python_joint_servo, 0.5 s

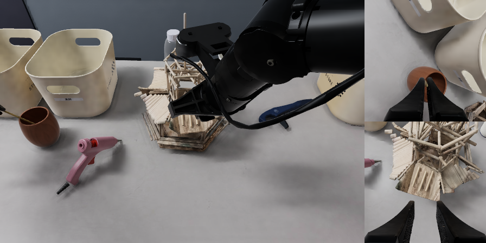R joints 53 90 -65 -18 39 32, 300 -44 177, 50 22 -84, 41 -91 1, 30. L joints 15 85 -48 -34 30 -5, 345 383 129, 59 -6 -81, 65 -57 51, 2. Camera -18 -2 463, 71 0 -71, 2 -100 1
right.servo_j([0.925, 1.576, -1.129, -0.317, 0.685, 0.563])
right.gripper.move(0.030)
left.servo_j([0.269, 1.487, -0.846, -0.586, 0.523, -0.095])
left.gripper.move(0.002)

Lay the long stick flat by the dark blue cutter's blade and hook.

right.servo_j([0.806, 1.429, -1.064, 0.157, 0.653, -0.274])
left.servo_j([0.331, 1.406, -1.034, -0.446, 0.793, -0.235])
left.gripper.move(0.000)
